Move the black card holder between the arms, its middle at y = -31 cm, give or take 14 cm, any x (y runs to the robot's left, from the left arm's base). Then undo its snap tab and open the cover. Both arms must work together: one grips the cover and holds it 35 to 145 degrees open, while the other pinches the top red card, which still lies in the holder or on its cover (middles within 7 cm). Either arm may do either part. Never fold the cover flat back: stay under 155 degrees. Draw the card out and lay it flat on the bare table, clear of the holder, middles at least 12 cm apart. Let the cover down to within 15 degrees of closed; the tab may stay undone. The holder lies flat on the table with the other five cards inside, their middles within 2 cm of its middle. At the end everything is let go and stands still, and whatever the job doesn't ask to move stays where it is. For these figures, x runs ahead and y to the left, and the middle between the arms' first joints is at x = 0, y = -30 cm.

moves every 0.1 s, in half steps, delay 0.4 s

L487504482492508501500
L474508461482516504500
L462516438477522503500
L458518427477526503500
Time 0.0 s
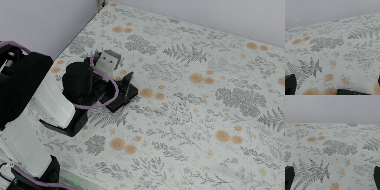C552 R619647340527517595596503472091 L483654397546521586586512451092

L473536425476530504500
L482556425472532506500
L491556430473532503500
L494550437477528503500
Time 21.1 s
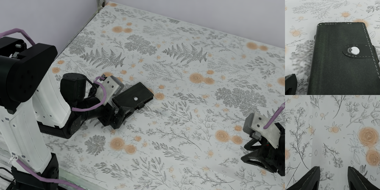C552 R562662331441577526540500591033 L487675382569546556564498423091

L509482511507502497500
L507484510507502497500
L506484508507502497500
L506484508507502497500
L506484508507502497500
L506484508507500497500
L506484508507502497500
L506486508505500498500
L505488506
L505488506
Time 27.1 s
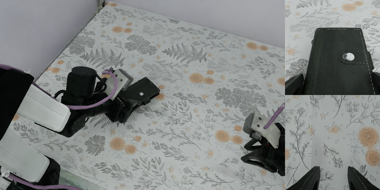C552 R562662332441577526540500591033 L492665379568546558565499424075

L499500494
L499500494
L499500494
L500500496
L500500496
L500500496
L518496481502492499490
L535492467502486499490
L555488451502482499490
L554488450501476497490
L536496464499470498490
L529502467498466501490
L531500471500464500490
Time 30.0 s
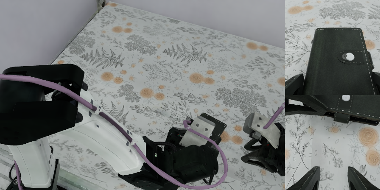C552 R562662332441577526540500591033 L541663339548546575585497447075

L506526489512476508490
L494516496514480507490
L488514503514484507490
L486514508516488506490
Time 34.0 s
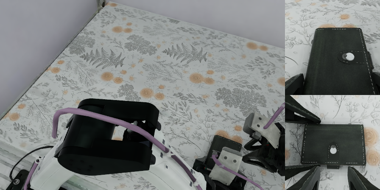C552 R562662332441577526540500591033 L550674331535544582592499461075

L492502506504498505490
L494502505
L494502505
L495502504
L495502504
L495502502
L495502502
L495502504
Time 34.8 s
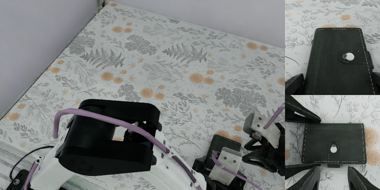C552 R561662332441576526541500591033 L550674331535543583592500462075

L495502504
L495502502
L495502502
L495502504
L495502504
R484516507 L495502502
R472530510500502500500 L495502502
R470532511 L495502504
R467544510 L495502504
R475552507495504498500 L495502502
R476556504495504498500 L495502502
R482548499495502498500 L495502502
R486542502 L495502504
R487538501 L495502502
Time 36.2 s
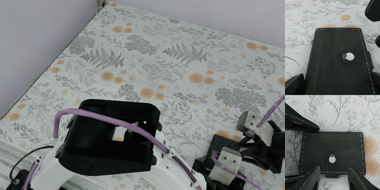C552 R558663334440575528540498591033 L550674331535543583592500462075

R485542500495502498500 L495502502
R483540497495500498500 L496502502
R487544495493502499500 L496502502
R492546493493502499500 L497502503
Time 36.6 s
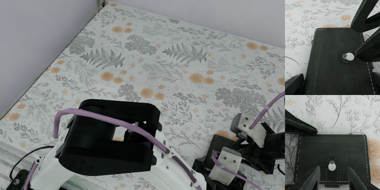C552 R556666335441575528541498591033 L549674331535543583592500462075

R494542492492502497500 L496502502
R496538491494500496468 L496502502
R494530492495500498468 L496502502
R494528492495500498482 L496502502
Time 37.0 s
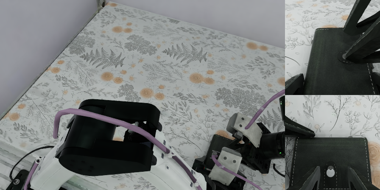C552 R554668336440575528541498591033 L549674331535543583592500462075

R493528490 L496502502
R495530489495500498500 L496502502
R493530490495500498500 L496502502
R495530489495500498500 L496502502
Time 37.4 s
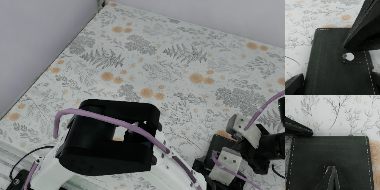C552 R555669336441575528542498591000 L549674331535543583592500462075

R495528489493500499500
R494528487493500499500
R494528487493500499500
R494528487493500499500
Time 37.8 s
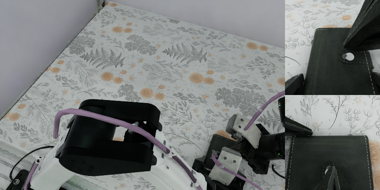C552 R555669336441575529542498591000 L549674331534543583592500462075

R494528487493500499500
R494530487492500497500
R495526489493500499500
R495518494
R497518493
R497518493
R497518493
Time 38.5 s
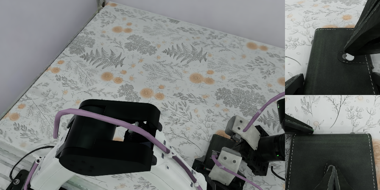C552 R554670336441576528542499591000 L549674331534543583592500462075

R497518493
R497518493
R497518493
R497518493
R497518493
R497516493
R497516493
R497516493
R497516493497498497532
R497516493497498497532
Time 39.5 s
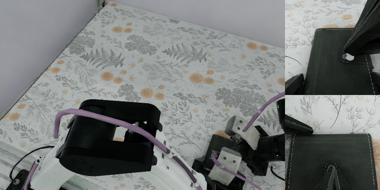C552 R554671336441575528542499591000 L549674331534543583592501462075

R499516494496498495526
R508512499
R507512497498502495500
R507512497498502495500
R509512496498502495500
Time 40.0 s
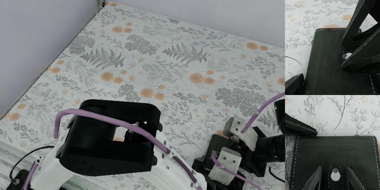C552 R553671335439575527541500591031 L549674331534543584593501462074

R524488489498502495500
R538464483496502495500
R554444474496502495500
R565424469
R550428475
R528438490505496498500
R513452499508496499500
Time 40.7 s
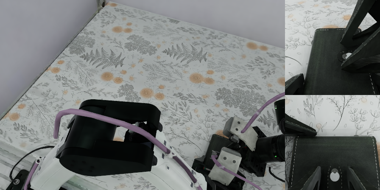C552 R555670334440576526541501591032 L549674331534543584592501462074

R508458507508496499500
R508456512511498500500
R508456514511498500500
R509456516513498499500
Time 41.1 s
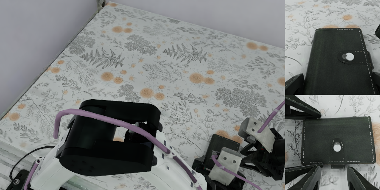C552 R560667330442578524543504590032 L549674331534543584592501462074

R510456517513498499500
R508456518513498501500
R508456518513498501500
R509456520513498501500
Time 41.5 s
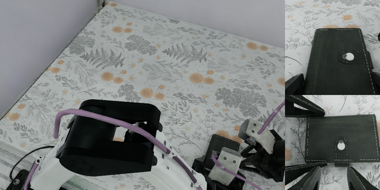C552 R560667329442578523542506590032 L549674331534543584592501462074

R509456520513498501500
R508456518513498501500
R500500500500500500500
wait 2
R502496499
R502492499
R502480504504500500500
R506460513511498500500
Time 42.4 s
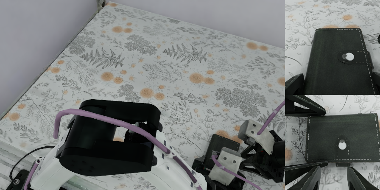C552 R560668329442578522542506591032 L549674331534543584592501462074

R510448517515498500500
R508450518515498500500
R509450520515498500500
R509452520515498500500
R509452520513498501500
R509454520513500501500
R509454520513500501500
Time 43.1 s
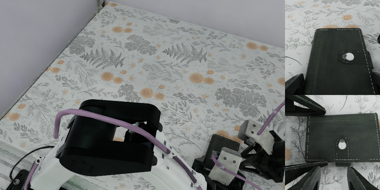C552 R560667329442578522542506591032 L549674331534543584592501462074

R509454520513500501500
R509454520513500501500
R509454520513500501500
R509454520513500501500
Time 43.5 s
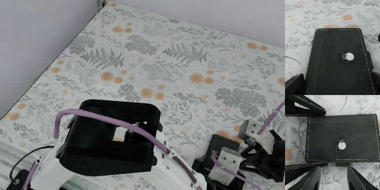C552 R560667329442578522542506591032 L549674331534543584592501462074

R509454520513500501500
R506460517513498501500
R504474509509498500500
R503492501
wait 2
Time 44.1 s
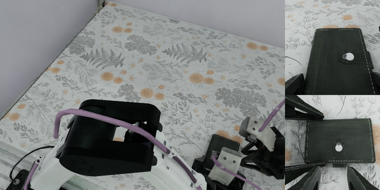C552 R561662332442577526541500591032 L549674331534543584592501462074

hold
hold
hold
hold
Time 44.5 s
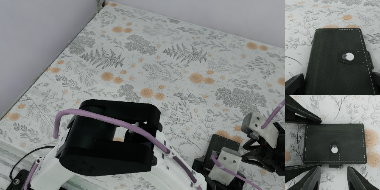C552 R561661331442577526541500591032 L549674331534543584592501462074

hold
R484518507
R472534515
R472538515
R467546515
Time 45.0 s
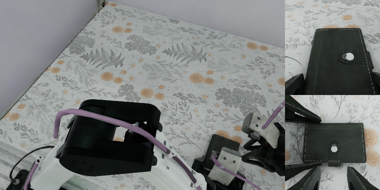C552 R561661331442577527541500591032 L549674331534543584592501462074

R468546512
R471544509
R475546502
R479546498495502498500
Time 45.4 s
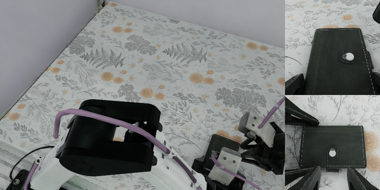C552 R558664334441576527540499592032 L549674331534543584592501462074

R482546495495504498500
R486542493495504498500
R489542490494504496500
R491544489494502496500
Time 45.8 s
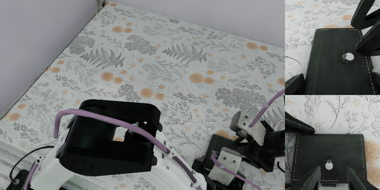C552 R555666336440575528540498592032 L549674331534543584592501462074

R492548488492502497500
R493546485492502497500
R495540485492502497469
R495532485494502496468
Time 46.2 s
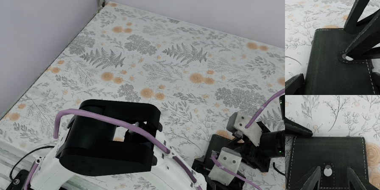C552 R554668337440575528540498592032 L549674331534543584592501462074

R495530485494502496482
R495530485494502496500
R495530485492502497500
R495530485492502497500
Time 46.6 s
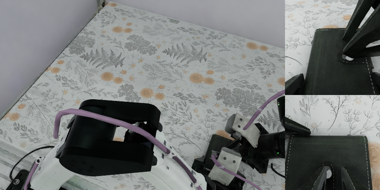C552 R554670337440575528540498592000 L549674331534543584592501462074

R495530485492502497500
R495530485492502497500
R495530485492502497500
R494530483492502497500
R495528485494502496500
R496524486494502496500
R496524486494502496500
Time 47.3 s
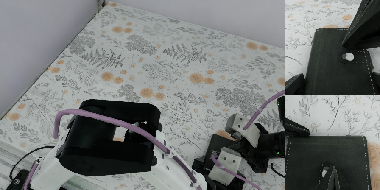C552 R554670337440575528540498592000 L549674331534543584592501462074

R496524486494500496500
R496524486494500496500
R496524486494500496500
R496524486496500495500
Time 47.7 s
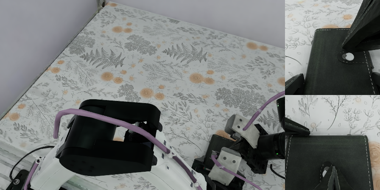C552 R554671337440575528541499591000 L549674331534543584592501462074

R496524486496500495500
R496524486494500496500
R497524484493500494500
R498524486493500494500
R497524484493500494532
R498524486493500494532
R498524486495500494526
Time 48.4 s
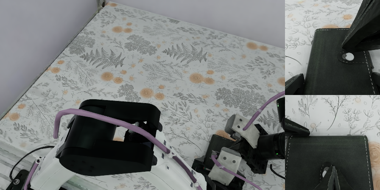C552 R554671337440575528541499591000 L549674331534543584592501462074

R499524483493500494500
R498524481491500495500
R498524481491500495500
R498524481491500495500
R515496474491500495500
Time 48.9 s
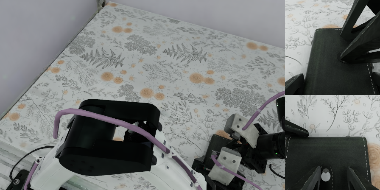C552 R554671338440574529541498591032 L549674331534543583592501462074

R529468467491500495500
R545448463491500495500
R557428461496500495500
R548432481
R528446494505498498500
R511464500506496499500
R504472505506496499500
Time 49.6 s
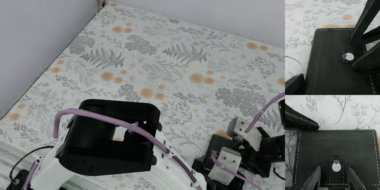C552 R557668333441577525541503591032 L549674331534543583592501462074

R504472509506498499500
R505470511509498500500
R506470513509498500500
R507470515509498500500
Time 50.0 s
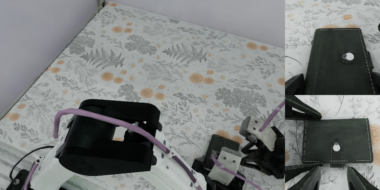C552 R561665331442577524542503591032 L549674331534543583592501462074

R505470515509498500500
R505470515511498500500
R505470515511500500500
R505470515511500500500
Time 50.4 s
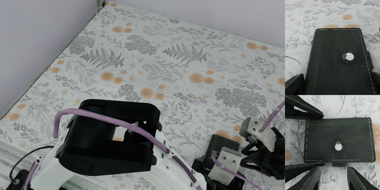C552 R561665330442578523542504591032 L549674331534543583592501462074

R505472515509500500500
R507472515509500500500
R506472513509500500500
R505470515509500500500
R505470515511500500500
R505470515511500500500
R507470515511500500500
R507472515509500500500
R506472513509500500500
R505470515509500500500
R505472515509500500500
R505470515511500500500
R505472515509500500500
R505470515509500500500
R507472515509500500500
R505470515511500500500
R505470515511500500500
R505472515509500500500
R507472515509500500500
R506472513509500500500
R507472515509500500500
R505470515511500500500
R505470515511500500500
R505470515509500500500
R507472515509500500500
R507472515509500500500
R505470515511500500500
R505470515509500500500
R505470515509500500500
R505472515509500500500
R507472515511500500500
R505470515511500500500
R505472515509500500500
R506472513509500500500
R506472513509500500500
R507472515509500500500
R505470515509500500500
R505470515511500500500
R505470515511500500500
R505470515511500500500
R507472515509500500500
R489490520509498500500
R475504527509498500500
R472508526509498500500
R470520526506498499500
R476530524
R482530519
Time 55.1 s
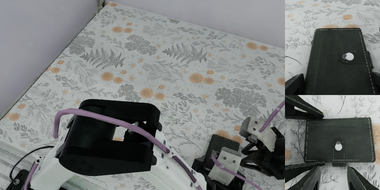C552 R560665331441577524541503591032 L549674331534543583592501462074

R483530516
R486526513
R489526509
R493530503
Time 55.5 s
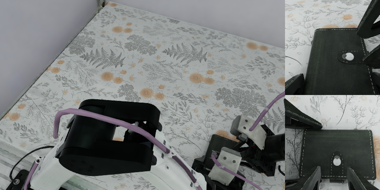C552 R555668333440577524539501592032 L549674331534543583592501462074

R496530502
R500532500
R500532500
R499526498499502498468
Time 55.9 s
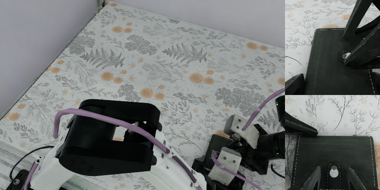C552 R553670335441576525539500592032 L549674331534543583592501462074

R501526497497502499468
R502526495497502497482
R503526497497502497482
R503526497497502497482
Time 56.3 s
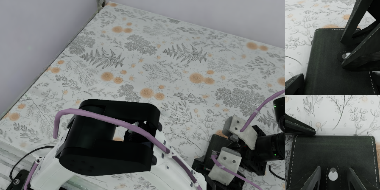C552 R553671336440575526539500592020 L549674331534543584592501462074

R503526497
R503526497
R503526497
R503526497
R503526497
R503526497
R503526497
R503526497
R503526497
R503526497
R503526497
R503526497
R503524497
R503508497505502511490
R504490498511500526490
R505486498517500538490
R507484497521498547490
R506482495523498551490
R506484495525498552490
